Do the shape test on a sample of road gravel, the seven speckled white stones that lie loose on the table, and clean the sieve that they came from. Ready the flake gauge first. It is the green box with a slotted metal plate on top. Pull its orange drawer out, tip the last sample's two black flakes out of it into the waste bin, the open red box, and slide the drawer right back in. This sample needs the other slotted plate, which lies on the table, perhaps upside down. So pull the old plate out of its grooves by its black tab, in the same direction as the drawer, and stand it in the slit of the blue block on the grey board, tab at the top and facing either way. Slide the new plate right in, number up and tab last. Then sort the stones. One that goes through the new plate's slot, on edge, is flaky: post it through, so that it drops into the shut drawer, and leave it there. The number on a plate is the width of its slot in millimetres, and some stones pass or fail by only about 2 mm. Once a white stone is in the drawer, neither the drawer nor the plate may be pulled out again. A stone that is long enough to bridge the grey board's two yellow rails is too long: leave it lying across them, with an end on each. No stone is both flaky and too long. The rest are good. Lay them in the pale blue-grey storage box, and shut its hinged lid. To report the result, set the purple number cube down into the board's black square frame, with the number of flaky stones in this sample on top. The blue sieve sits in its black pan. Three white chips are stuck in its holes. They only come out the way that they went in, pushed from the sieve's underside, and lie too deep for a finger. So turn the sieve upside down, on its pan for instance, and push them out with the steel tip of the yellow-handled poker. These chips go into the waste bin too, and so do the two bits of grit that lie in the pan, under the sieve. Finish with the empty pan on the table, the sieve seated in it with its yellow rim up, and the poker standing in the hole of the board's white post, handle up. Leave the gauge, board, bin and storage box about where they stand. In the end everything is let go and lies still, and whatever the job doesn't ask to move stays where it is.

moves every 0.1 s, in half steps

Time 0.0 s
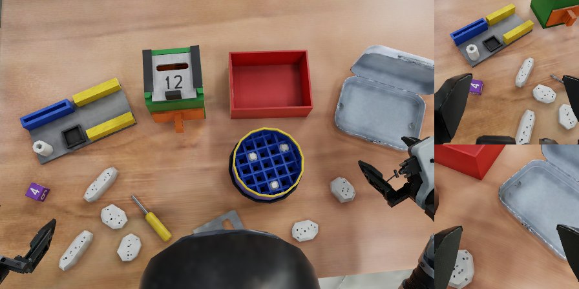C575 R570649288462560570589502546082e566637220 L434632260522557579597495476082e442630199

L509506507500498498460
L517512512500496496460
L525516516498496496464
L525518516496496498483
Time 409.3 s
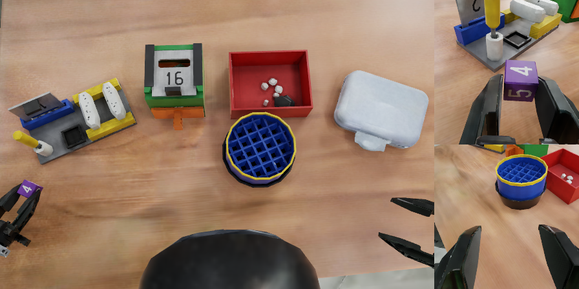C575 R561632259418540540547510587049e584596200 L420661273539529588592495461026e434625207

hold
L500502500494508501490
L500502500487514505490
L502506500477524508490
L506510497471530509490
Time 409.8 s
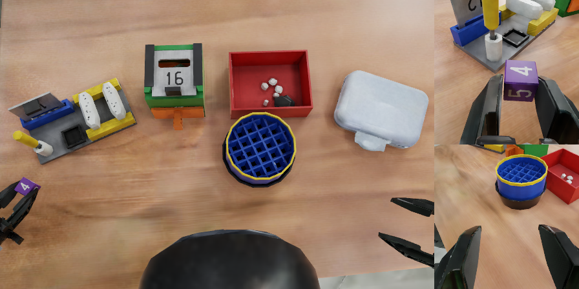C575 R561632259418540540547510587049e584596200 L419660274545536582588495453026e432623210

L504510496467532511490
L505514492465532513490
L505514490465530513490
L505516488463530512490
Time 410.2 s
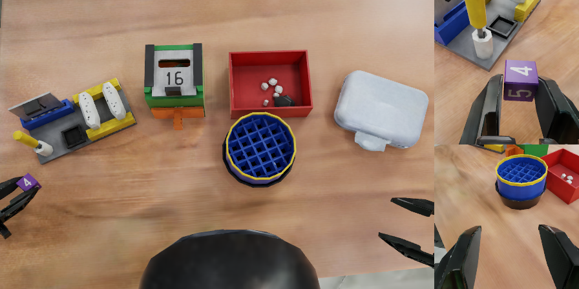C575 R561632259418540540547510587049e584596200 L420660274556553564578492438026e429619217

L503516488462528514490
L503516486460526516490
L504516482458524518490
L506514484458522520490
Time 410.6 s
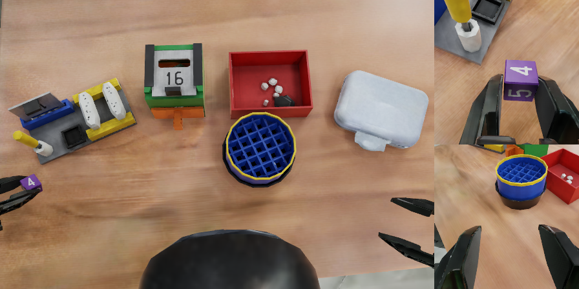C575 R561632259418540540547510587049e584596200 L421661274558569543569485429026e428615224

L509512487458522520490
L511512485458520520490
L516512483458518522490
L516510481460516524490e496468520
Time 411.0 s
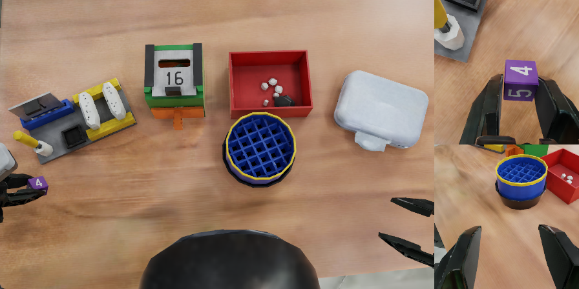C575 R561632259418540540547510587049e584596200 L424662272553583519562477425026e427611228

L516510481461512528490e496466516
L514510481463510531490
L514512481467506533490
L502510482470504539490
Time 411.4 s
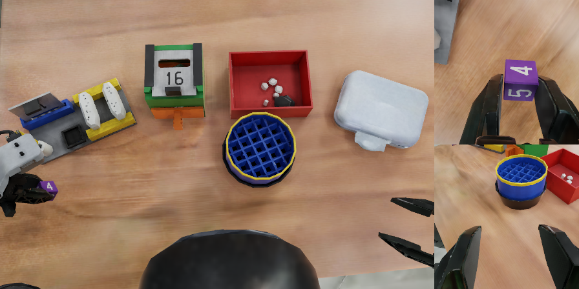C575 R561632259418540540547510587049e584596200 L427663270539592498562473426026e427606230

L491506485476500544490
L485504489479498546490
L475502488485496549490
L469502489487496549490
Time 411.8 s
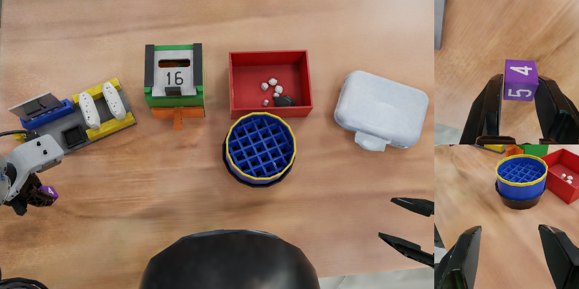C575 R561632259418540540547510587049e584596200 L425664268515598487568480429026e427605232

L469502491492496545490
L468500497494496540490
L472500497497498532490e503494512
L478498500500498524490e503492512
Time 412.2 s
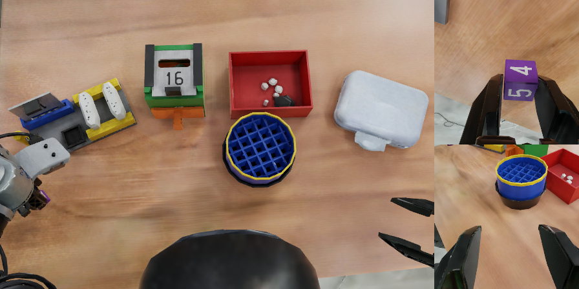C575 R561632259418540540547510587049e584596200 L421664267495598483572492431026e427605234

L482504498498498518490
L488510497497498512490
L488510503501500512490
L487508507503500512490
